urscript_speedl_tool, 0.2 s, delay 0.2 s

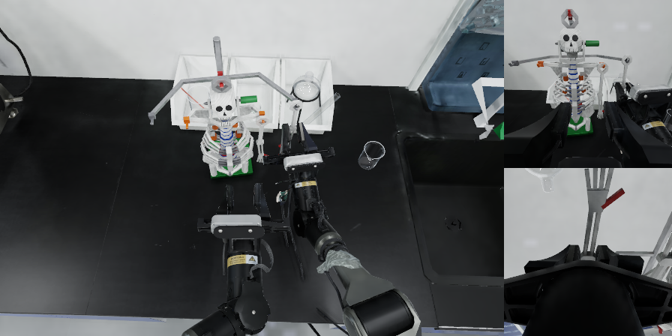R 96 629 439, -14 -27 95, -99 3 -14, 16. L -15 569 253, -1 7 100, 100 1 1, 37. Camera 839, 0 88 47, 100 0 0

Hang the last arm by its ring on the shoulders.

speedl(in_tool([-0.007, -0.010, -0.018, -0.03, -0.02, 0.00]), a=5) # right
rq_move(255) # right
speedl(in_tool([0.000, 0.000, 0.000, 0.00, 0.00, 0.00]), a=5) # left
rq_move(158) # left
